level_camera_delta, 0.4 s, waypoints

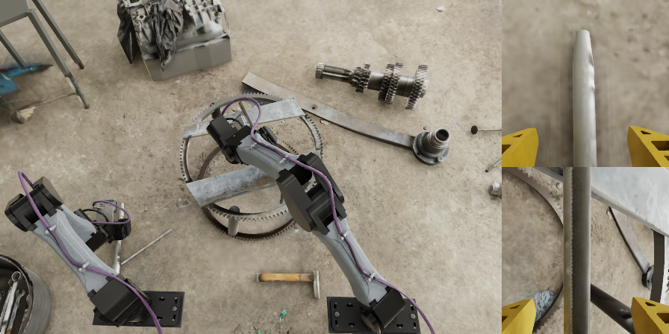R 18 923 511, 39 74 55, 71 -62 33, 62. L -485 1168 335, -1 85 53, 100 -3 7, 58. Camera 1205, -2 90 43, 100 2 0

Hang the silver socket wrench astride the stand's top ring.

R491466486501500501500 L499521509498499502498
